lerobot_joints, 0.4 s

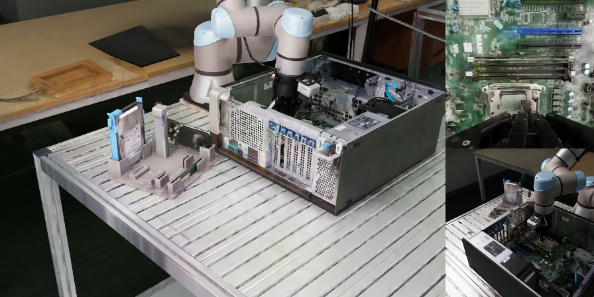R joints 60 -94 140 -133 -94 151, 334 -60 47, -11 -1 -99, 0 -100 1, 1. Camera 1197 -1065 694, -65 60 -47, 68 74 0
{"j1.pos": 59.9, "j2.pos": -93.7, "j3.pos": 139.5, "j4.pos": -132.5, "j5.pos": -93.5, "j6.pos": 150.6, "grip.pos": 1}

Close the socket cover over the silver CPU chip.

{"j1.pos": 59.1, "j2.pos": -96.9, "j3.pos": 138.2, "j4.pos": -128.0, "j5.pos": -93.6, "j6.pos": 149.7, "grip.pos": 0}
